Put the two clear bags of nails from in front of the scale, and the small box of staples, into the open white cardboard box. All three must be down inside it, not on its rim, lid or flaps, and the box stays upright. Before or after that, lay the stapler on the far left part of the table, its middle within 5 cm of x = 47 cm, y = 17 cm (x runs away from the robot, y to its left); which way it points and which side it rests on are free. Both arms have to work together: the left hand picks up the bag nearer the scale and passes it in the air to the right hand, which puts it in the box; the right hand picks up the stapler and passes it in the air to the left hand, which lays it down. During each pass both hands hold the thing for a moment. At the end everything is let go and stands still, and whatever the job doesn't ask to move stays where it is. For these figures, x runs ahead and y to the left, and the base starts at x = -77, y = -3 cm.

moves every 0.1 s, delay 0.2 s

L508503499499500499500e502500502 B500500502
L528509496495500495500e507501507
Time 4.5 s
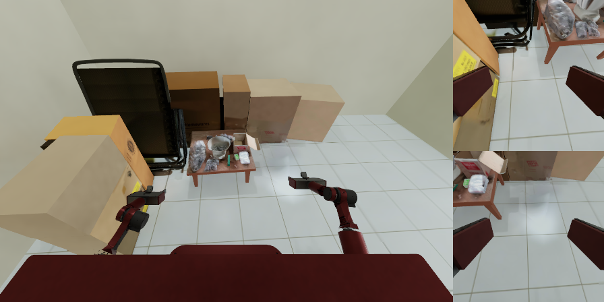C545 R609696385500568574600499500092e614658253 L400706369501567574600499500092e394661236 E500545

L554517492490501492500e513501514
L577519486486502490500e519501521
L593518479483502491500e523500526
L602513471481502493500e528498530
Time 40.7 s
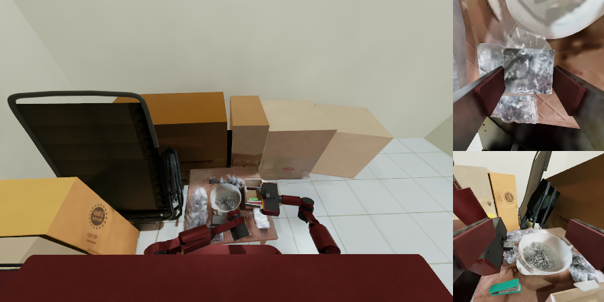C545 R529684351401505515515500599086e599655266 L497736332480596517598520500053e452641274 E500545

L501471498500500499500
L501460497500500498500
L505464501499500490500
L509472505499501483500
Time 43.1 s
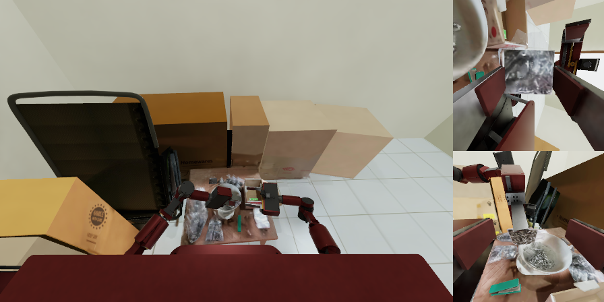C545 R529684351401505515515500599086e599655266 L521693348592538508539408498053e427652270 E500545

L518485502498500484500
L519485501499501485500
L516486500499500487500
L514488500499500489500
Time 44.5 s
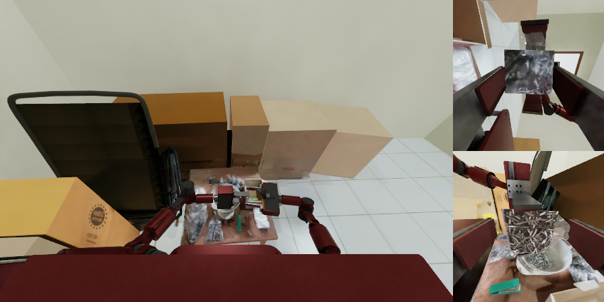C545 R529684351401505515515500599083e599655266 L531685349600506507506400501053e433646278 E500545

R500500500500500500490
R500500500500500500490
R500500500500500500490
R500500500500500500490
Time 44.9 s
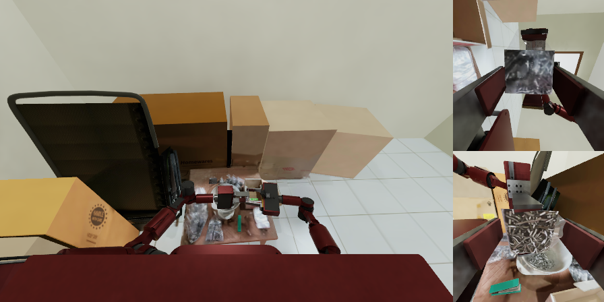C545 R529684351401505515515500599067e599655266 L531685349600506507506400501053e433646278 E500545

R500500500500500500490
R500500500500500500490
R500500500500500500490
R500500500500500500490
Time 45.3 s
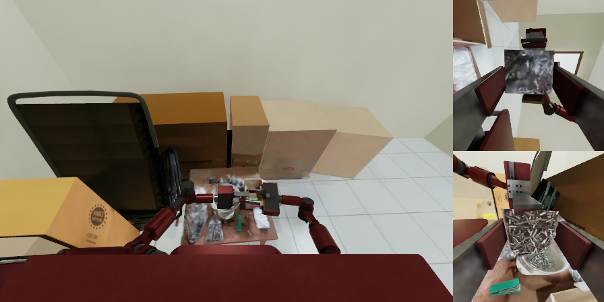C545 R529684350401505514515500599054e599655266 L531685349600506507506400501053e433646278 E500545

R500500500500500500495
R500500500500500500495
R500501500500500500495
R500501500500500500505
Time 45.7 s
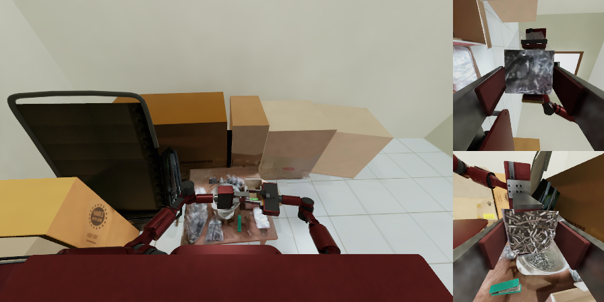C545 R529684350401505514514500599053e599655266 L531685349600506507506400501053e433646278 E500545

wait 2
L500500500500500500520
L500500500500500500520
L500500500500500500505
hold
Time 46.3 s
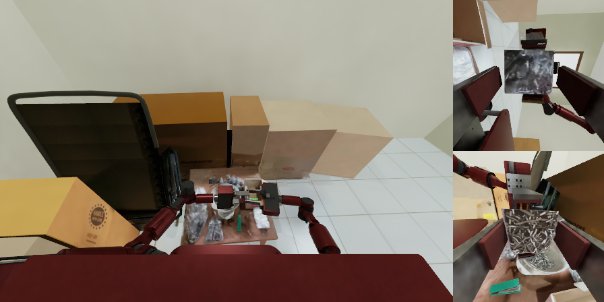C545 R529684350401505514515500599053e599655266 L531684349600506507506400500070e433646278 E500545

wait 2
R506500500 L496500500
R511500499499501499500 L491500500
R512502502496504497500 L490500500502501501500
R511504505494507495500 L490500499503502502500
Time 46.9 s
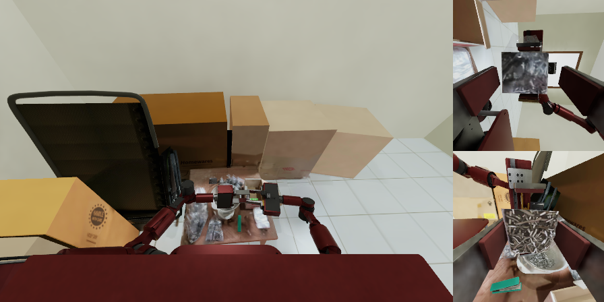C545 R531683351401506515515500599053e600656264 L531683349600505507505400500073e432647278 E500545

R509507506493509493500 L490500499504503503500
R507509509491510492500 L490501500505503503500
R505510509490511492500 L490500501508504504500
R505509510491511491500 L490500500510506505500
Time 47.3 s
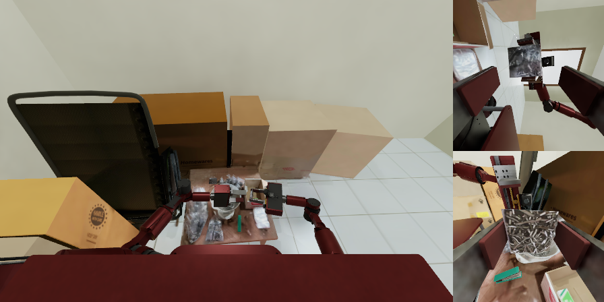C545 R536686354405517526528510596053e601658258 L526684349600508504508400495073e429647278 E500545

R505509510490511491500 L491501501511506506500
R504509509490511491500 L492501501511506506500
R504510509490511491500 L492500501511507506500
R505509510491511491500 L492500501511506507500
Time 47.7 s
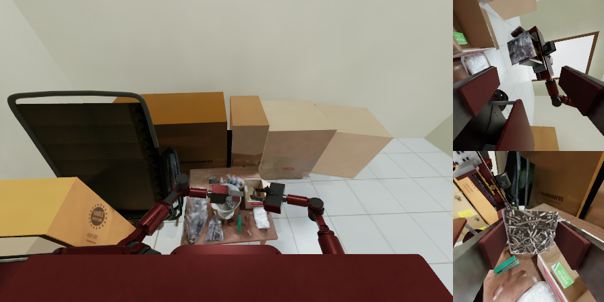C545 R539690358413533537544518588053e601659253 L523684349599515498515403480073e426647281 E500545

R504509510491511491500 L494500501511506506500
R504509509490511491500 L495501501511507506500
R505508509490511491500 L494501502511507506500
R505509510490511491500 L494501501511506506500
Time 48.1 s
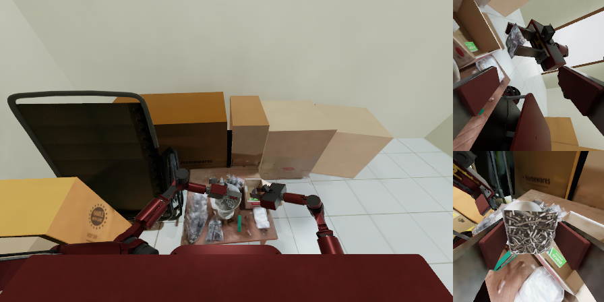C545 R541694362426550544561524575053e599659251 L520684349596526491521410463073e423646284 E500545

R504508511491511491500 L494501501511506507500
R505509510491511491500 L494501501511506506500
R504509510490511491500 L494501502511507506500
R504509510490511491500 L494501502510507506500
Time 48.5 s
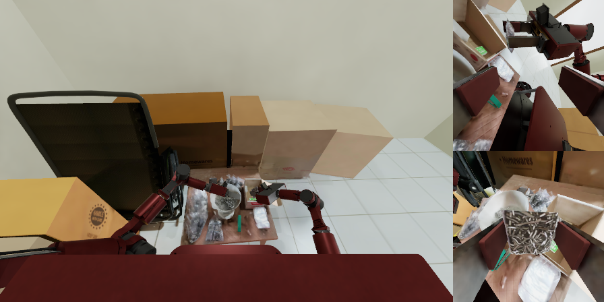C545 R544699366444568547578525557053e594658255 L517684350592538487525421444073e420644288 E500545

R504507510490511491500 L494500502511506506500
R504507510490511491500 L494500501511506506500
R504508510490511491500 L495501500511507506500
R504508510491511492500 L494501501511506506500
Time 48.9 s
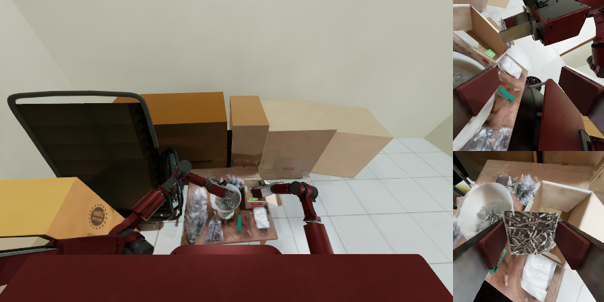C545 R546702370460581544589522540053e588656261 L515684350587547485525432431073e419643290 E500545

R505508509491510492500 L493501502511506506500
R504508509490510492500 L493501502511507507500
R504509509491510492500 L493500502511506507500
R503509509492509492500 L493500501511506506500
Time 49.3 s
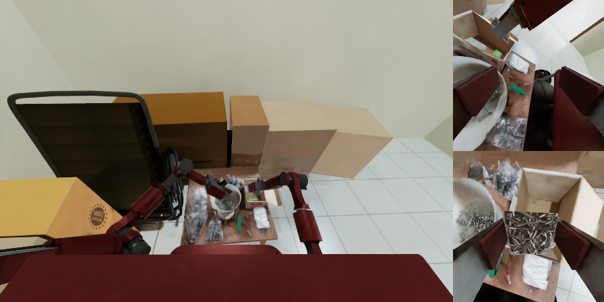C545 R548706374478591536596515522053e581651271 L512685351581557486523447419073e417643292 E500545

R503509507492508493500 L492501501510507506500
R503510506493508494500 L492501502510507506500
R502511504495506495500 L491501502511506506500
R500511502496504497500 L491501502511506506500
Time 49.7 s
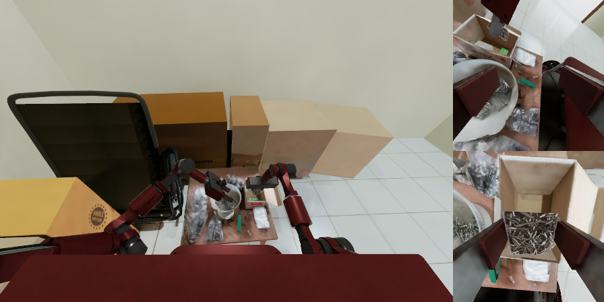C545 R549711377492596526600506506053e576645282 L509685351573567488519463409073e414642293 E500545

R500512501497503498500 L491501502510506506500
R500513500498502498500 L491501501510506505500
R500513501 L493501501507504503500
R500513501499501499500 L496501501503502502500
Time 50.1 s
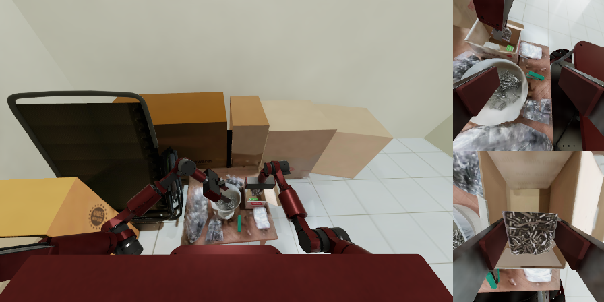C545 R550717377499598520600501500053e575641288 L505685353566575494512482402073e411642294 E500545

R500512500 L497500500502501502500
R500510500 L497500500503501502500
R500508500 L498501500
R500508500 L498500501501501501500
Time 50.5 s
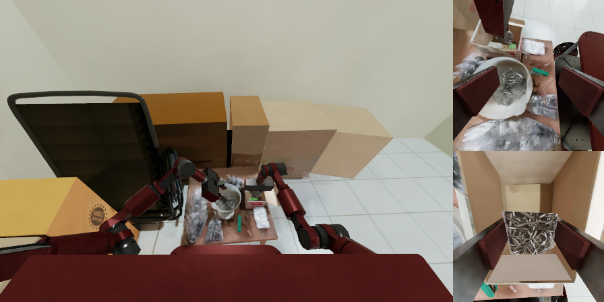C545 R549721377500598519600501499053e575639290 L503685353563577496510486401073e410642294 E500545

R500508500
R500507500 L499500500501501500500
R500505500
R500505501 L497500501502501501500
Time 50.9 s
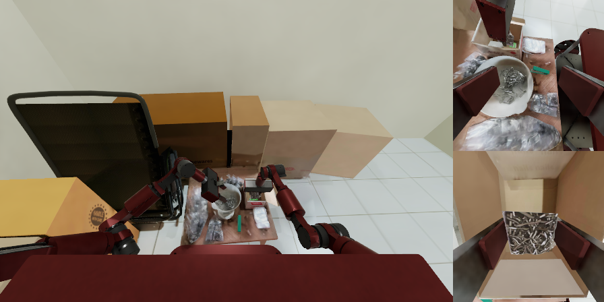C545 R549725377499598519600501499053e575639290 L502685353563578496509488401073e409642294 E500545

R500505501 L496500501503502502500
R500505500 L496500501503502502500
R500504500 L497500500
R500503500 L497501500502501501500
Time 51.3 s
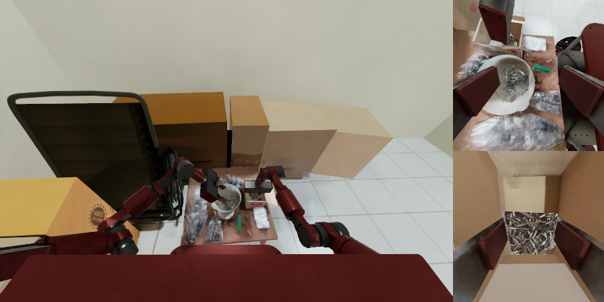C545 R548727377499598519600501499053e575639291 L501685353561579497507491401073e408642295 E500545

R500503500 L497501501
R500504500 L497500501502501501500
R500504501 L498500500
R500503500 L498500500
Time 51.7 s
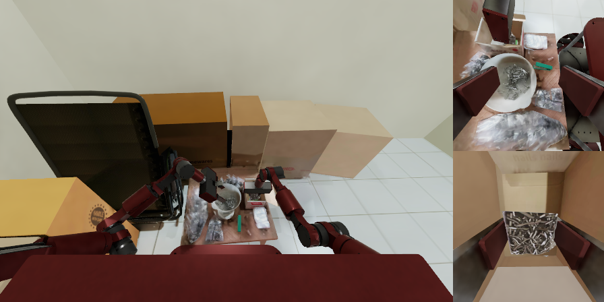C545 R548729377499598519600501500053e575638291 L500685353560580499506494400073e407642295 E500545

hold
R500502500 L498501500501501501500
R500503500 L498501500502501501500
R500503501 L498500501
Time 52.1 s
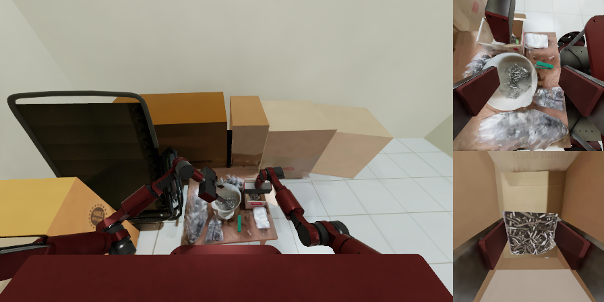C545 R548729377499598519600501500053e575638291 L499685353559581499505495400073e407642295 E500545

R500503501 L498500501502501501500
R500502500 L498500500
R500503500 L498500500
R500502500 L498500500501501500500
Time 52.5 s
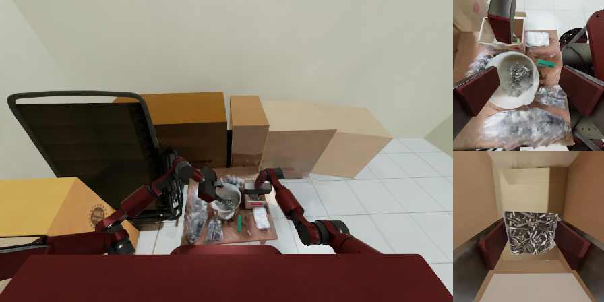C545 R548731377499598519600501500053e575638292 L498685354558581501504498400073e406642295 E500545

R500502500 L498500500
R500503500 L498501500501501501500
hold
hold
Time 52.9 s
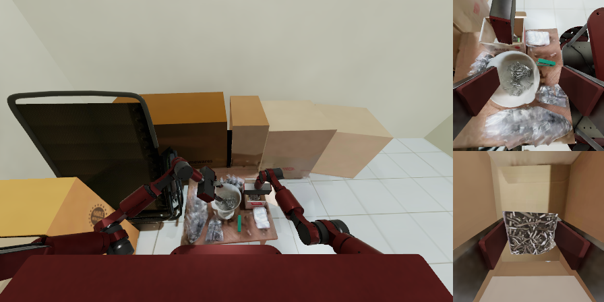C545 R548732377499598519600501500053e575638292 L497685354558582501503499400073e405642295 E500545

hold
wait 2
R500500500500501500514
R500500500500501500510
hold
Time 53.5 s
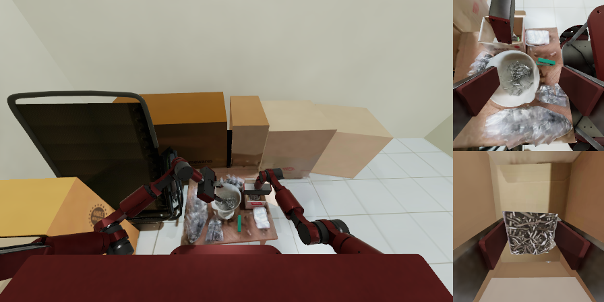C545 R548732377499598519600501499057e575638292 L497685354557582501503500400073e405642295 E500545

hold
hold
hold
R500487500
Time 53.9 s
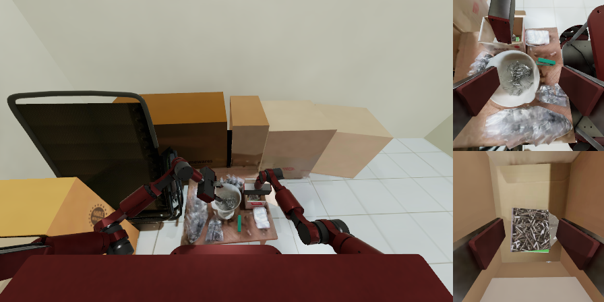C545 R548732377499598519600501499063e575638292 L497685354557582501503500400073e405642295 E500545

R500474500
R500462500
R500453500
R493456488502500500500
R487462477505500500500
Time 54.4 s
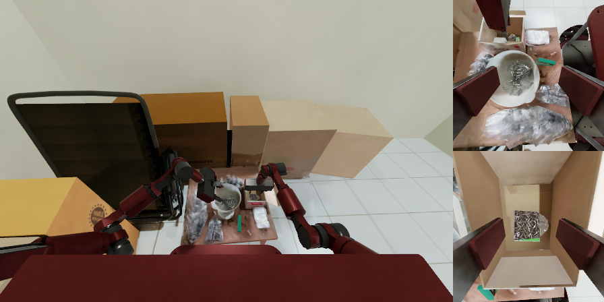C545 R549716378500598520600500498063e574641287 L497685354557582501503500400073e405642295 E500545

R482469468506500500500
R480471466507501500500
R479474463507501500500
R480475463507500500500
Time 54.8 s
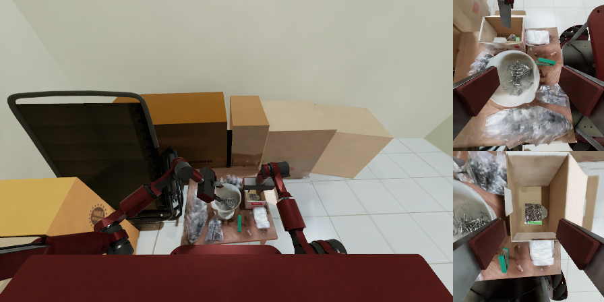C545 R544702368500596527600500498063e569646276 L497685354557582501503500400073e405642295 E500545

R484480470505500500500
R488485477504501500500
R493493487
R499499496
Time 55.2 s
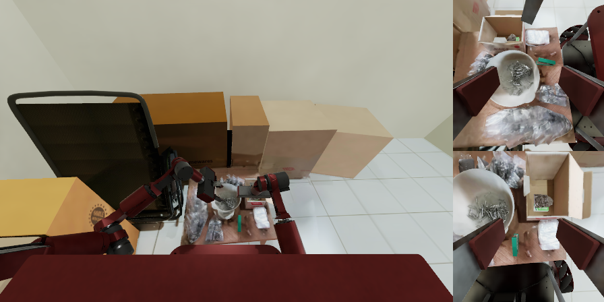C545 R536693354501593536600500497063e564650261 L497685354557582501503500400073e405642295 E500545

hold
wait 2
R499506499501500499500e501501497
R498521495503502498500e502504486
R495537488505504497500e503507474
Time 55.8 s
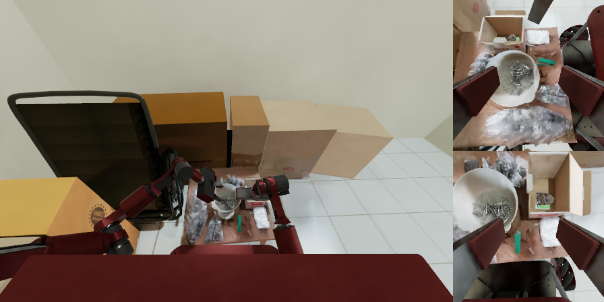C545 R534691352501593537600500497063e563650256 L497685354557582501503500400073e405642295 E500545

R491549480506503497500e505509465
R486555472507501498500e506508459
R481554465508500500500e506506456
R479548461507498501500e506504459
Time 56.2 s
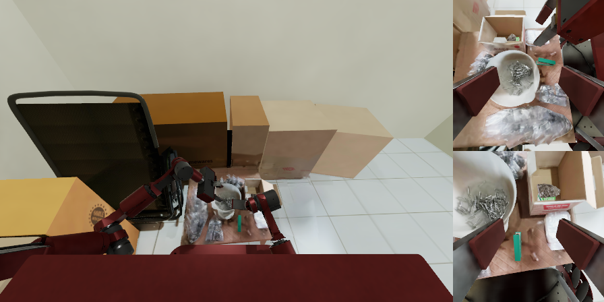C545 R531708346506589545600498492063e565653246 L497685354557582501503500400073e405642295 E500545

R481535467505497502500e504502468
R488521478502498501500e502500481
R496509490e501500493
R499502498
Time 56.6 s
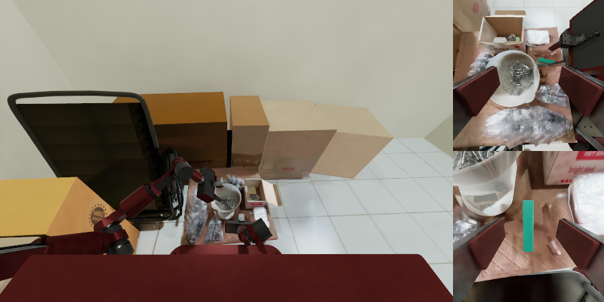C545 R523726332503585552600500494063e567655231 L497685354557582501503500400073e405642295 E500545

hold
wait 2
R500501500500500500495 L500500500500500500495
R501502501500500500495 L500500500500500500495
R501503501500500501490 L500500500500500500490
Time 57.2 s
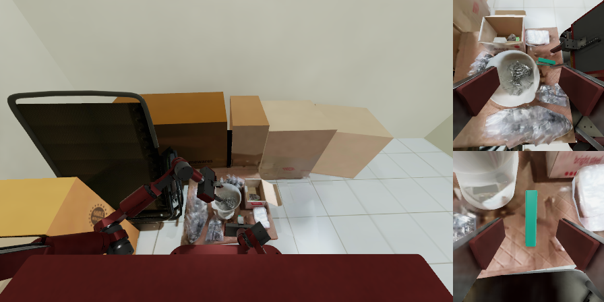C545 R522727330503585553600500494061e567655229 L497685354557582501503500400072e405642295 E500545

R501503501500500500490 L500500500500500500490
R501503501500500500490 L500500500500500500492
R500503500500500500490 L500500500500500500494
R500503500500500500490
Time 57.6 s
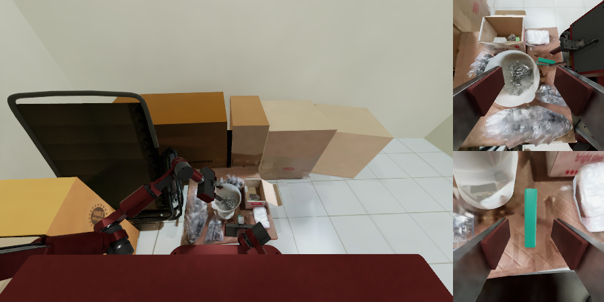C545 R523728331503585553600500495048e567655229 L497685354557582501503500400060e405642295 E500545

R501502501500500500493
R500502501
R500503500
R500504500
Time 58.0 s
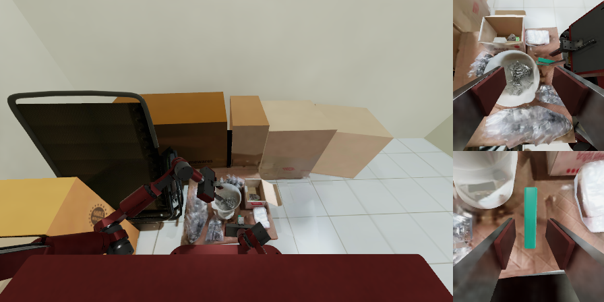C545 R523729331503585553600500495036e567655230 L497685354557582501503500400057e405642295 E500545

R500503500
R500503500
R500503500
R500503500
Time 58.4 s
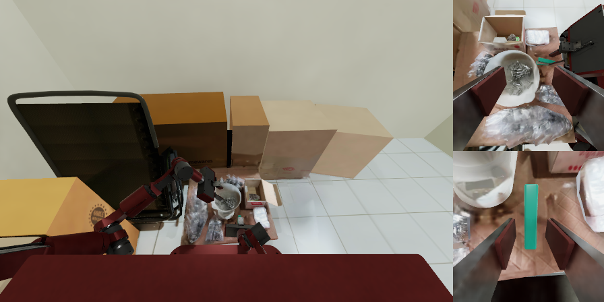C545 R523730331503585553600500494036e568655230 L497685354557582501503500400057e405642295 E500545

R500504500
R500503500
R501503500
R501503501
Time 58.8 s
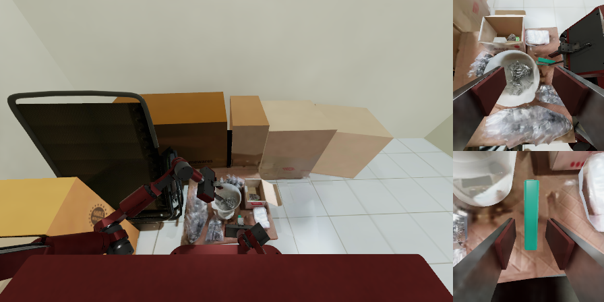C545 R523732331503585553600500494036e568655230 L497685354557582501503500400057e405642295 E500545

R500503500
R500503500
R500503500
R500503500
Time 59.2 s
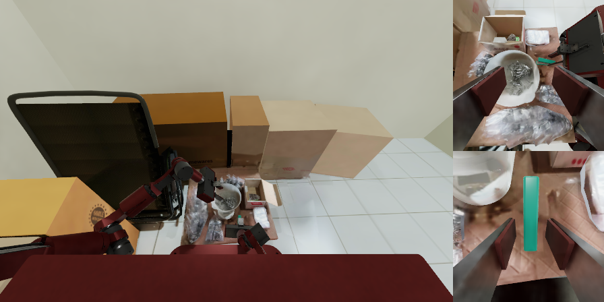C545 R523733331503585553600500494036e568655231 L497685354557582501503500400057e405642295 E500545

R500503500
R500503500
R500503501
R500504500
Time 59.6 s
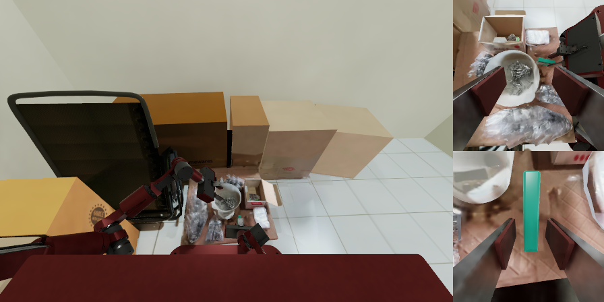C545 R523734331503585553600500494036e568655231 L497685354557582501503500400057e405642295 E500545

R500503500
R500502500
hold
hold
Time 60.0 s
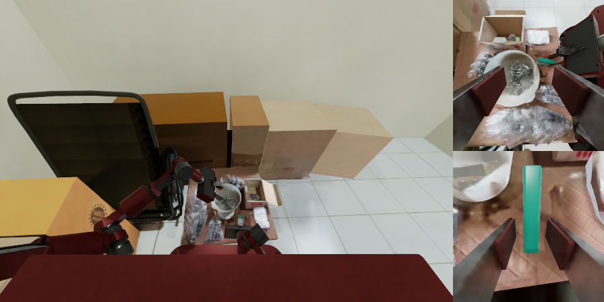C545 R523735331503585553600500494036e568655231 L497685354557582501503500400057e405642295 E500545

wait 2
R500500500500500500493
R500500500500500500493
R500500500500500500487
R500500500500500500487
R500500500500500500487
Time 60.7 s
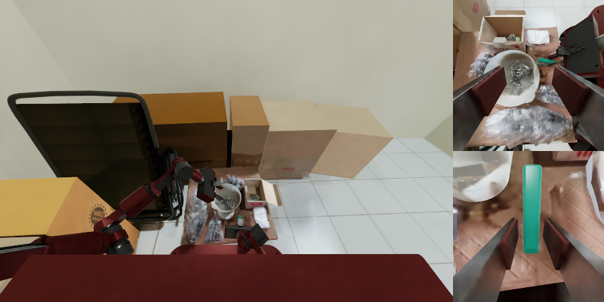C545 R523735331503585553600500494026e568655232 L497685354557582501503500400057e405642295 E500545

R500500500500500500489
R500501500500500500490
R500501500500500500494
R500500500500500500494
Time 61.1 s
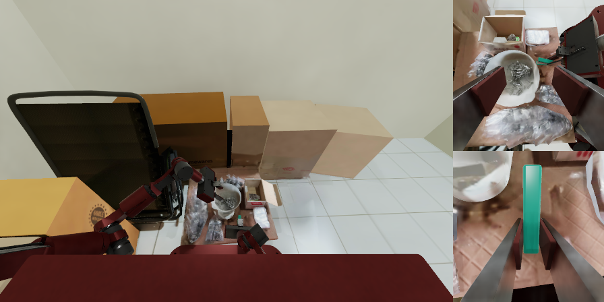C545 R523735331503585553600500494017e568655231 L497685354557582501503500400057e405642295 E500545

R501485498500500500493
R502471496
R501467496500492500490
R500465496500485500490
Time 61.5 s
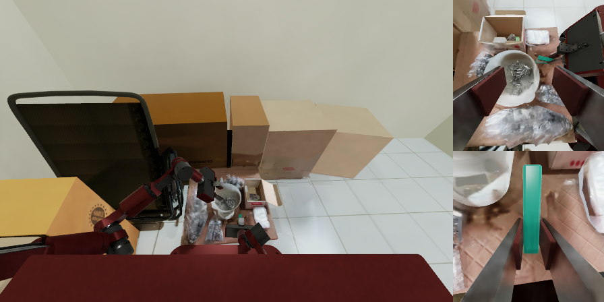C545 R524731331503585553600499494017e569655230 L497685354557582501503500400057e405642295 E500545

R500470497500483500490
R500475499500482500490
R498479503500482501490
R498482506500483500490
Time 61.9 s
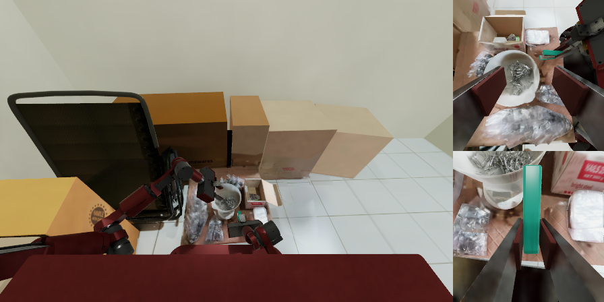C545 R523717329492585552599499517016e575657228 L497685354557582501503500400057e405642295 E500545

R497485509500483500490
R496487511500482500490
R496488512500482500490
R495489513500482500490
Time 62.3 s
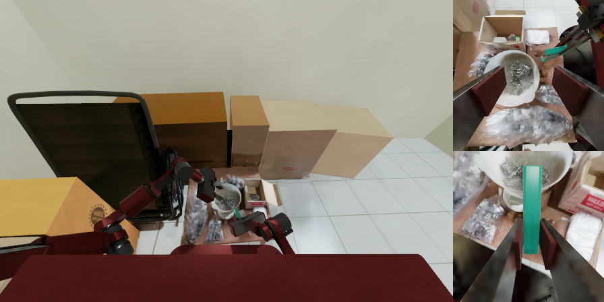C545 R521709332477585548590500543017e584660235 L497685354557582501503500400057e405642295 E500545

R495490514500482500490
R496490514500482500490
R495490514500482500490
R495490515500482500490
